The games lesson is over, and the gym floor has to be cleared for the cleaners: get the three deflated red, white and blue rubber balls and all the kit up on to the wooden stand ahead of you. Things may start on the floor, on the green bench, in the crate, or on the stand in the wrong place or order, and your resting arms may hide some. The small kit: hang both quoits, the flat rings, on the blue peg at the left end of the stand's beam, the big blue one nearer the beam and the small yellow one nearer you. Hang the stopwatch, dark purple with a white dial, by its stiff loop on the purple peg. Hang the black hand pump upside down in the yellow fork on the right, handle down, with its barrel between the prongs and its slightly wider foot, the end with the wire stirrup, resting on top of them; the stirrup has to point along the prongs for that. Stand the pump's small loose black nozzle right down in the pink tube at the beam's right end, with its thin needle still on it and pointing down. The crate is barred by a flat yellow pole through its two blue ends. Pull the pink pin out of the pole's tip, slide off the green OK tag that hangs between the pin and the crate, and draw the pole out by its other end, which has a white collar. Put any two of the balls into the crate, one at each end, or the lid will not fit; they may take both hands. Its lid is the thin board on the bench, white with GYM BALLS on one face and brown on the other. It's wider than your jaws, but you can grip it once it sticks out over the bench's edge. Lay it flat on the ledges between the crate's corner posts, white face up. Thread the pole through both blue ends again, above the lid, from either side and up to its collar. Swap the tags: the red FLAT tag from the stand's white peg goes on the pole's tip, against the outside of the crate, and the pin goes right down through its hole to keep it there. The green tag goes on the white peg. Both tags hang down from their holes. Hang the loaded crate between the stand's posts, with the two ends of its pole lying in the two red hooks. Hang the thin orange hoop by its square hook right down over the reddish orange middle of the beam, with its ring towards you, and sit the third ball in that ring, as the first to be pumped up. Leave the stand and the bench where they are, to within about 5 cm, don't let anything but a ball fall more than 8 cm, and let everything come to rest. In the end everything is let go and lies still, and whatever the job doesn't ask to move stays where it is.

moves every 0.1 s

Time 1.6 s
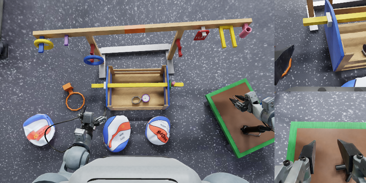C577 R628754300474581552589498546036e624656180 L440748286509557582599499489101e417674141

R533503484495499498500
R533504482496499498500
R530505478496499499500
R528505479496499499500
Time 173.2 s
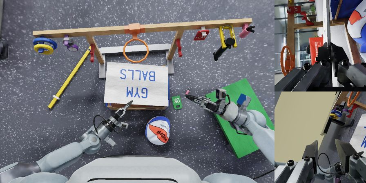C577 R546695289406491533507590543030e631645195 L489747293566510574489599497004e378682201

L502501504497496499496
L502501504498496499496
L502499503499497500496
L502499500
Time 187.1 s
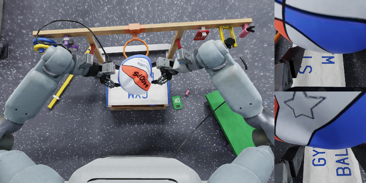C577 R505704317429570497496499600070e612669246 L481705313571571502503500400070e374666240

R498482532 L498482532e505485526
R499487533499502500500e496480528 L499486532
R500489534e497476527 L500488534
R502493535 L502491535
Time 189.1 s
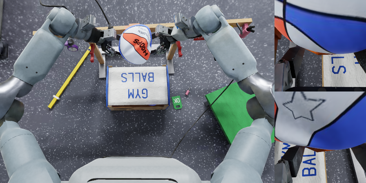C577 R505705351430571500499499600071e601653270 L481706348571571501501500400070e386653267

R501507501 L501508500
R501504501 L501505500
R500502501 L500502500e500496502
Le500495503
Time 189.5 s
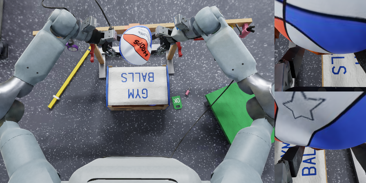C577 R506707351430571500499499600071e601653270 L481707347571571501502500400070e386654267

hold
hold
hold
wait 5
R501500500500500500524 L500501500500501500524
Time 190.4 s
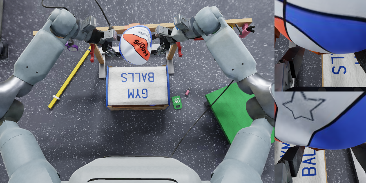C577 R506707351430571500499500600071e601653270 L481707348571571501502500400070e386653267

R500500501500500500524 L500501500500501500524
R501500501500500500517 L500501501500500500517
R503500501 L498501501
R504500501 L498501501
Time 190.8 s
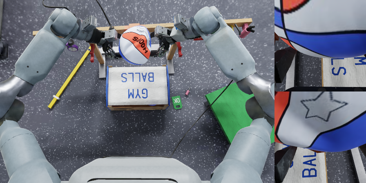C577 R505707350429571499499500600094e601653271 L482707347571570500501500400094e386653267

R504500501 L498501501
R502500501 L498501501
L498501501
hold
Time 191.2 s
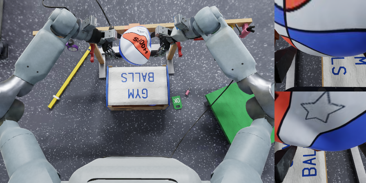C577 R505707351429571499499500600094e601653270 L482707348571571501501500400094e386653267

R507494501 L491493500
R512488501 L484485500
R516484501 L480480501
R516485500 L481482499
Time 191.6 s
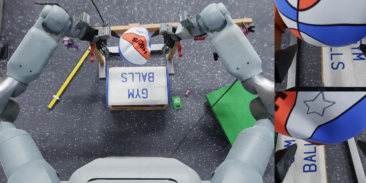C577 R509703351429571499499500600094e603651270 L476703348571571501502499400094e383651266

R515486500 L477494496500497499460
R513486500e508485498 L473504493501495499460
R507492500e506486500 L471516489500494500461e477497475
R504500500 L474518488500494499480e479497475
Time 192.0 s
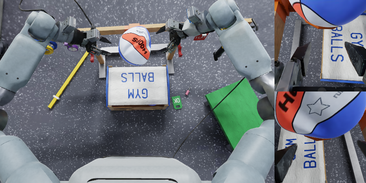C577 R514697351429571500499499600094e606646269 L464703346572569508510501400050e375649257

R500504498 L473522487500494500492
R500502499 L473523487500494500500
R500502499 L474521487500494499500
R500502499 L474520487500493499500
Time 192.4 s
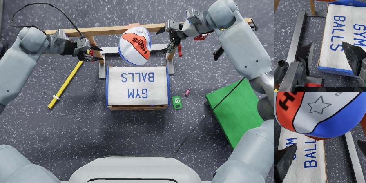C577 R514698351429571500499500600094e606646269 L453710342571569514518501402045e369649247

Re502491501 L473521488499493500500
Re502489502 L474521488499494500500
L474521489499494500500
L473522489498494501500
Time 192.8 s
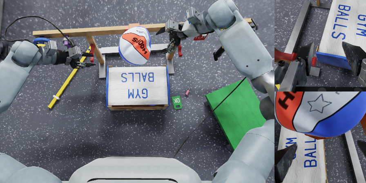C577 R515698351430571500499500600094e607644269 L440720338569569522530500405045e364647237

L473522490497494502500
L473522490497494503500
L472523491497494504500
Re501491502 L472524491496495504500e497503490
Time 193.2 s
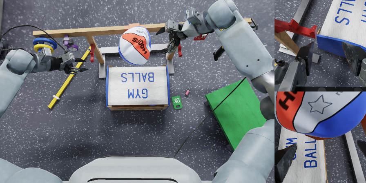C577 R514698351429571499499500600094e607643269 L429728334564573525538498407045e361646232

Re501491502 L472524492495495505500e499504493
L472524493494494505500
L472523494495494505500
L470525493495494506500
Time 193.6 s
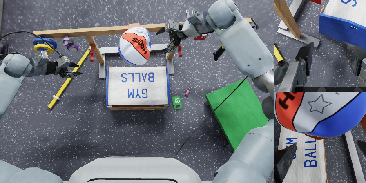C577 R514698351430571500499500600094e607642269 L418737332557579524545495411045e361647230

L470525492494495506500
L471524492494495506500
L471524493494494506500
Re501492502 L472525493494495506500
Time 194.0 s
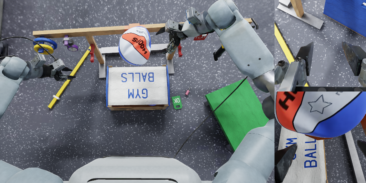C577 R514698351429571500499500600094e607641269 L406746329548585522553492415045e361647230

Re501491502 L473525493495495506500
L473525493495494505500
L473525493494494505500
L472526492494494506500
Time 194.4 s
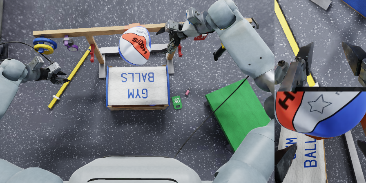C577 R514698351430571500499500600094e608640270 L395755327540590519560490421045e362649231

L474526493495493506500
L474527494496492506500
L476529493496492506500
L476529492495492506500
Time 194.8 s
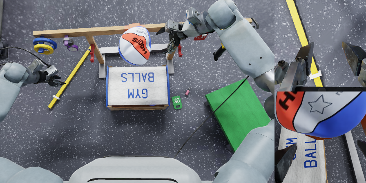C577 R514698351429571500499500600094e608639270 L384766325530594517569491429045e363652232

L477530492496491506500
Re500493502 L477530494497490506500e506515501
Re500492502 L479531492496490506500e507517501
L479530494497489506500
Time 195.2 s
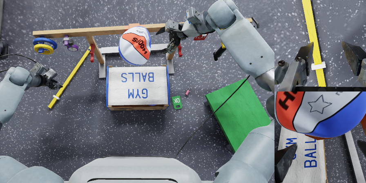C577 R514698351430571500499500600094e608638270 L375777323519597517580495440045e366657233

L479531495497490506500
L480530494497491506500
L488519496498494504500
L493517497499496502500
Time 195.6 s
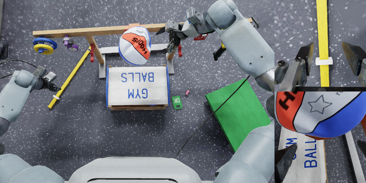C577 R514698351429571499499500600094e608638270 L368787321510598515586499449045e369662235

L495518500499497501500
L497520498499497501500
L496516499
L498513499
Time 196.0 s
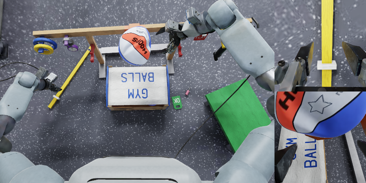C577 R514698351429571500499500600094e608637270 L367793321508598515588500452045e372666237

Re500494501 L500511499
Re500493502 L501510499e504501508
L501509500e504500508
L499508500
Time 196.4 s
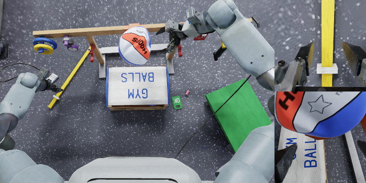C577 R514698351430571500499500600094e608636270 L367797322509598515588500452045e374667240

L500508500
L501507500
L500504500
hold
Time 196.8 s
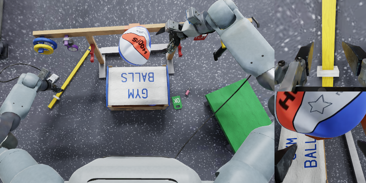C577 R514698351429571500499500600094e608636270 L367799322508599515588500452045e375668241

hold
hold
L502501499
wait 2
L502507501
L503514502
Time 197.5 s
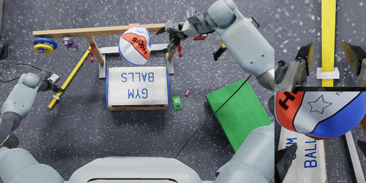C577 R514698351429571500499500600094e608635270 L368800322508598515587500451045e376669241

L502517502
L499517502
L497510501499499501464
L497503499499499501464
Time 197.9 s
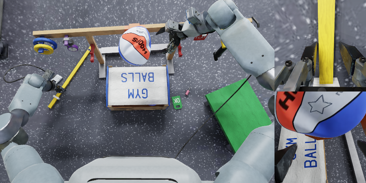C577 R514698351429571500499500600094e608635270 L369806323509599514587499451028e381673245

L496499500500499501476
L497499500500500500489
L498499500500500500489
L498499500500500500489
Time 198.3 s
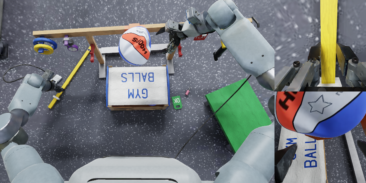C577 R514698351429571500499500600094e608635270 L369806323508599514587500451022e381672245

L499491500
L499483500
L501478502
L504478502
